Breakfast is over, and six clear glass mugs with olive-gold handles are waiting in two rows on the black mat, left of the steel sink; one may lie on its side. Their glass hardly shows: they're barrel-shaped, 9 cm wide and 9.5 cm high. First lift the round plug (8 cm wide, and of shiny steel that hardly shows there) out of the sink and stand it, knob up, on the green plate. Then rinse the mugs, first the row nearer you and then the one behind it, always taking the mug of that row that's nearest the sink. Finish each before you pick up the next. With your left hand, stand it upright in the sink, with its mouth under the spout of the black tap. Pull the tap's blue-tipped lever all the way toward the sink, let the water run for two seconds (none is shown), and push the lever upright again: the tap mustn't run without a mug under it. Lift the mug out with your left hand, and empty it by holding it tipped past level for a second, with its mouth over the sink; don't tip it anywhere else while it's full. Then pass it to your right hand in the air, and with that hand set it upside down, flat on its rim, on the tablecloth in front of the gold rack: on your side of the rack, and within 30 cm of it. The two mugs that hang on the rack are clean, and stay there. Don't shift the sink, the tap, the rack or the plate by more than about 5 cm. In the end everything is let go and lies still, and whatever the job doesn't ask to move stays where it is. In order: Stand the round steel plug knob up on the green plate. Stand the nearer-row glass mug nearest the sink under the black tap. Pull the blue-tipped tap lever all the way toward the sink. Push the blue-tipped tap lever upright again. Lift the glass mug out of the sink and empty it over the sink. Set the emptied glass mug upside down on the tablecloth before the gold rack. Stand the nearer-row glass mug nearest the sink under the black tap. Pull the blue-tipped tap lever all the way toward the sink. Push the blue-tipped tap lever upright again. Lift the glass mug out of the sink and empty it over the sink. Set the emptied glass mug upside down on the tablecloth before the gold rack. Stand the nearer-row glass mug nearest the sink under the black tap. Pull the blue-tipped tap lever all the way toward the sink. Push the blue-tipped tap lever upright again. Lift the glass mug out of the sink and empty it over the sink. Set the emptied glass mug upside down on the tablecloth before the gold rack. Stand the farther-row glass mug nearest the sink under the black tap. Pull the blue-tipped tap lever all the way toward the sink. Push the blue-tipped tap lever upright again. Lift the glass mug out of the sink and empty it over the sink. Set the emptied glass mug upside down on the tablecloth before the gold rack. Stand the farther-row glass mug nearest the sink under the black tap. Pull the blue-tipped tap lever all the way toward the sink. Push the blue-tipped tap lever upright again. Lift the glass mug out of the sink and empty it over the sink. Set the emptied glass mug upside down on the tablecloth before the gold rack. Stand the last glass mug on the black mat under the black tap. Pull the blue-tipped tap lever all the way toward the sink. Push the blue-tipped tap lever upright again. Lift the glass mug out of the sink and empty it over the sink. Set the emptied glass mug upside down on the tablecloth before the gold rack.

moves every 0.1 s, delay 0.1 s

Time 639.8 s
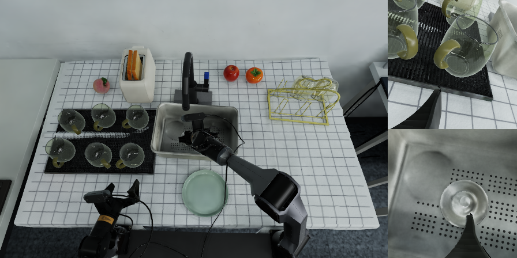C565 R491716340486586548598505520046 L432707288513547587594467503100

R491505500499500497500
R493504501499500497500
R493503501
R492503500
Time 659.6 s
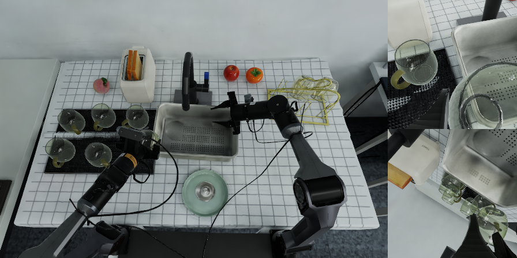C565 R509681347418552525512558419040 L455686323519563576596505472086

R506493529496511509500 L533487527507504495490
R506492530496511509500 L534493528506504495490
R506493530496511509500 L534496527504504496490
R506493530496511509500 L533501525503504496490
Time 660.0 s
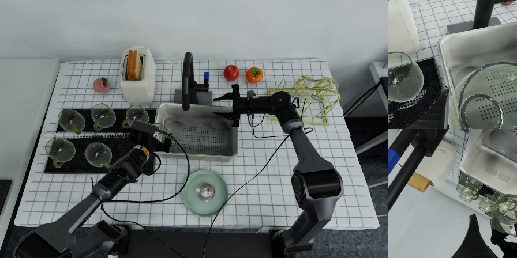C565 R510680355416545531498554416040 L464690330522562575595504470086

R506493530495511509500 L532506524501503497490
R507492530495511510500 L532510523500503496490
R506494523497508507500 L524502518501502496490
R506494523497508507500 L523503516500501497490
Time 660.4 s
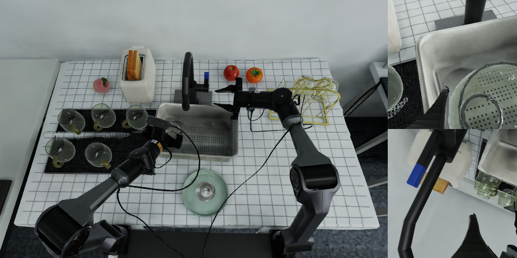C565 R512678363416539537485549414040 L472699336523566572595503468086

R506494525497509508500 L524507516499500498490
R507493528496510509500 L526514518497499499490
R507495523497509507500 L519508515
R507495521497508506500 L516507513499498500490
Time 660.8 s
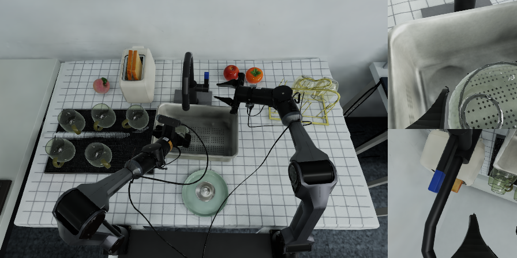C565 R513677369416534542475544414040 L479707339522570567595501467086

R506495520497508506500 L515505512500497499490
R506495521497508506500 L515505512500497500490
R506495519498507506500 L514502512501497499490
R506496515498505505500 L510496511502498499490
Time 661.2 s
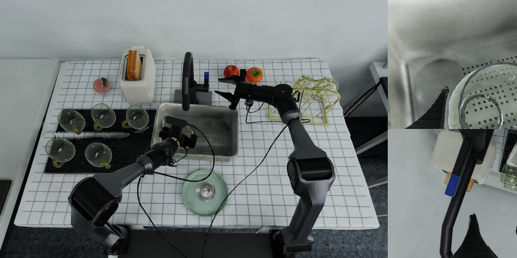C565 R514676374417531546467540414040 L484715341519574564595501470086

R506496514499505504500 L509492510503498499490
R506496513499505504500 L507496508
R505497513499505504500 L506498507501498500490
R505497512499505503500 L505500506
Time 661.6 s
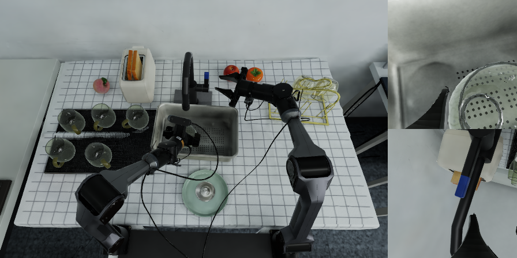C565 R514675377417528549463538415040 L487716342519574564596501471086

R506497512499505503500 L505502505
R506497511499504503500 L504503504500498501490
R505497511499504503500 L502505503
R505497511499504503500 L501507502
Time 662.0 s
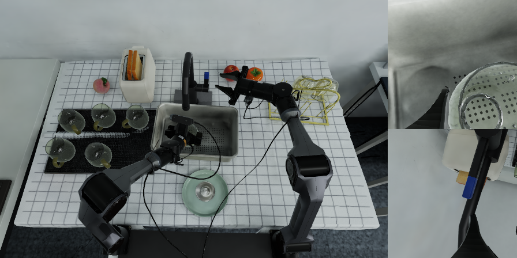C565 R515675379418527551460536416040 L488716344519574565596501472086

R505497509499504503500 L499506501
R505497507500503502500 L499506500
R505498507 L499506500
R505498506 L499506500
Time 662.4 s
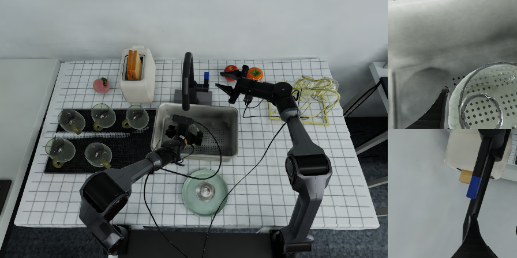C565 R515675380418526552458534416040 L489716344518573566596501472086

R505498506 L498506500
R504498506 L498506500
R503499505 L498506500
R502499503 L498505500
L498505499
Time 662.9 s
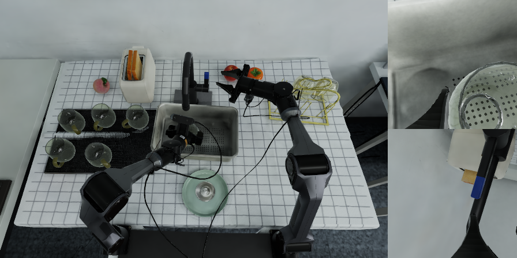C565 R516675381419526553456534417040 L489716344518573566596501472086

L498505499
L498505499
L498505499
L498505499
L498505499
L498505499
L498505499
L498505499499500501515
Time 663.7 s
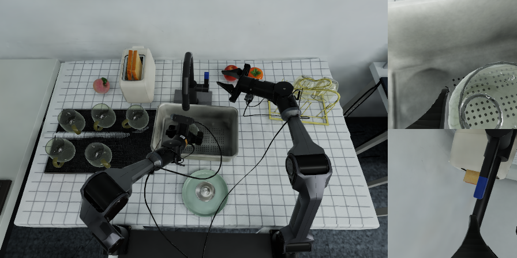C565 R516674382419525554456534417040 L489716344518573566596501473086

L498506499499500501515
R496504503 L498502495498500501512
R492507506 L498486493
R483514513 L499469486
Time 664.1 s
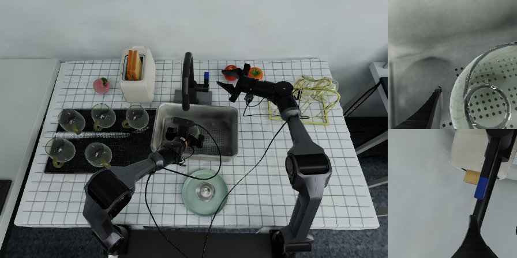C565 R516675382419525554456534417040 L488721343516576563596502473099

R474519517 L498458479503501498500
R468518518 L498458481504501498500
R467516517 L499464485503501498500
R469512510501500499500 L499474492503500498500
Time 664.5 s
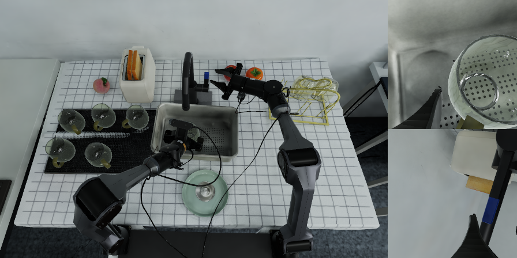C565 R510680388419525554455534417040 L487714337516576563596502473099

R472511504 L500480497503500498500
R477511492506498494500 L501483500503501498500
R483510484511496490500 L501483501503501498500
R489512478516493486500 L501483501503501498500
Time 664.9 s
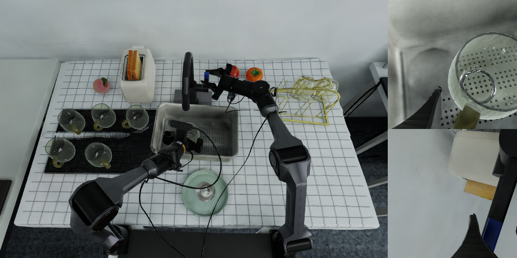C565 R502685390420526554456536418040 L487713335515577562596503473099

R490510473518491484500 L501482501503501498500
R489513469519489483500 L501485502503500498500
R488516468519488483500 L501491502
R487519469518487484500 L501495501
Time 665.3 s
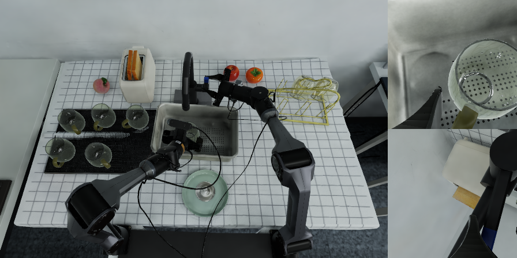C565 R502688385422529555468557425040 L487710335516575564596502473099

R488519472516488485500 L501496501
R489516475514489487500 L501497501
R491514480512490489500 L501498501
R492511483510492491500 L501499501
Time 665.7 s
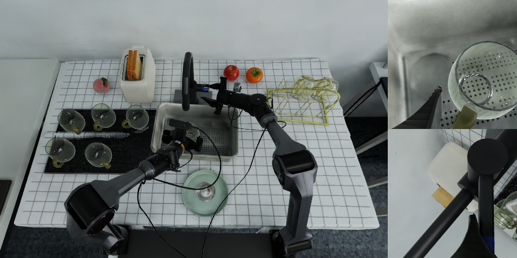C565 R500693379422533553485572433040 L487709335517575564596501473099

R493509485509492492500
R493510485508493492500
R493509486507493493500
R493509486506493494500
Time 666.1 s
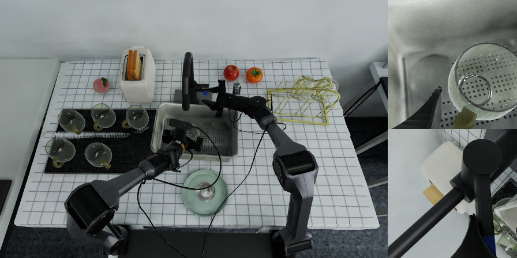C565 R500695377422534552494579439040 L487709335517575564596501473099

R493510486506493494500
R493509487504494495500
R492507487502495496500
R492506488500496498500
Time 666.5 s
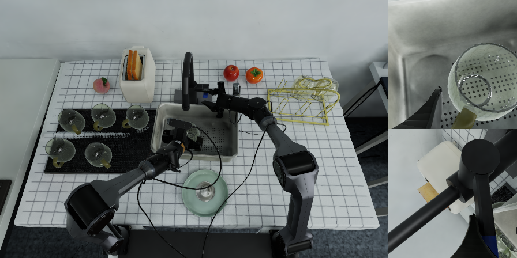C565 R501696376422535551500583444040 L487709335517575564596501473099

R493506489500496498500
R492505488500496498500
R492505488500496498500
R493504490500496498500
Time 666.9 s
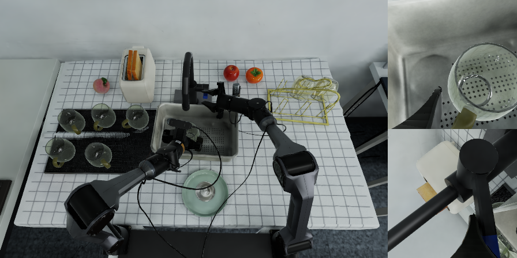C565 R500697375422535551500583444040 L487709335517575564596501473099

R494502493500497499500
R495502493
R496502495
R497502496
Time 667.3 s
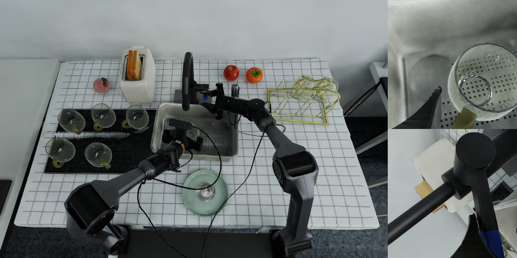C565 R499697374421536551501583444040 L487709335517575564596501473099

R498502496
R498502497
R498502497
R498502497
R498502497
R498502497
R498502497
R499501498
R499501498
R499502498
R499501498
R499501498
R499502498
R499502499
R499502499
R499502499
R499502499
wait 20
R499498502
R499494504
R498486511499500501500
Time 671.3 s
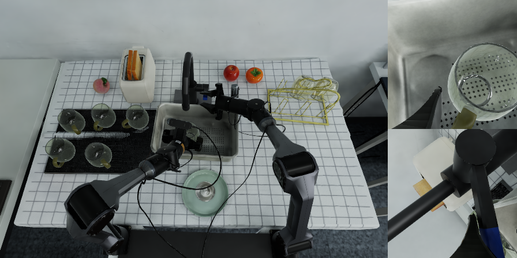C565 R499697374421536549503583444041 L487709335517575564596501473099

R499478519498502502500
R504472528495507506500
R512465537492514510500
R517463542489518513500
